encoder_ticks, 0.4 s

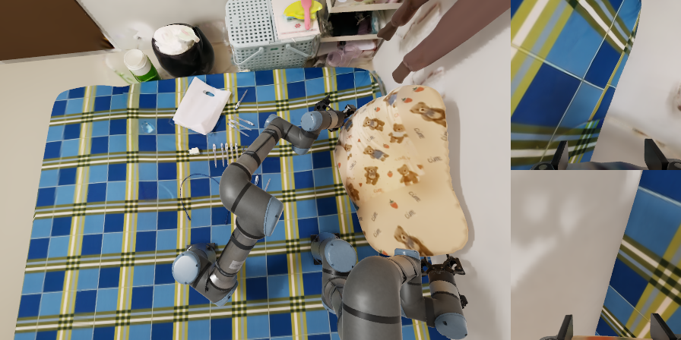R joints -189 -82 -146 -11 127 71, -37 -700 152, 53 -50 -69, -14 75 -65, 71. L joints -127 -144 -63 -15 64 -81, 595 -464 146, 26 -76 -60, 40 -48 78, 71. Camera 153 -23 1144, 23 2 -97, -8 -100 -4
-106,1114,382,1924,3497,2851,71,602,409,1328,1880,2771,1125,71

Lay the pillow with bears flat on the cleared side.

31,1202,395,1783,3500,2815,70,689,603,1009,2007,2824,1082,70
